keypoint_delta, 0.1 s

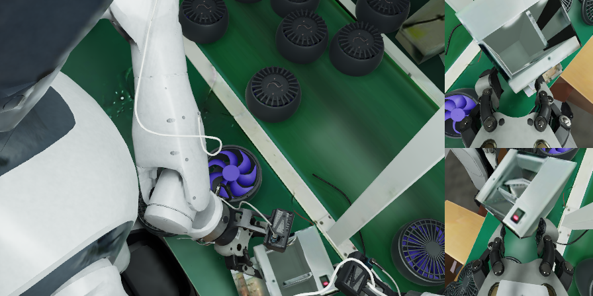R 196 903 110, -73 60 33, 54 20 82, 66. L 75 906 171, 61 76 -23, -28 -6 -96, 67. Camera 1025, 0 92 40, 100 0 0

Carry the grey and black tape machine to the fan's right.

R493505508497492506488490498 L517490491516487504512486491
